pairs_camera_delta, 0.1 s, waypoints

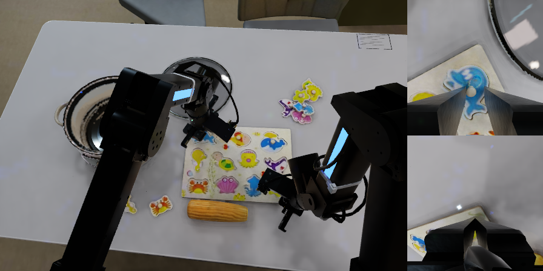R 220 159 836, -4 18 98, -53 83 -18, 0. L -3 -9 941, 10 42 90, 53 -79 31, 22. Camera 850, -6 -46 -89

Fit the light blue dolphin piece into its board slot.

R: position x=+4 y=+15 z=-1 rotation rx=-2.9 ry=+0.7 rz=-0.6 | L: position x=-6 y=-7 z=-24 rotation rx=-1.0 ry=-0.6 rz=+0.4 grip=+7
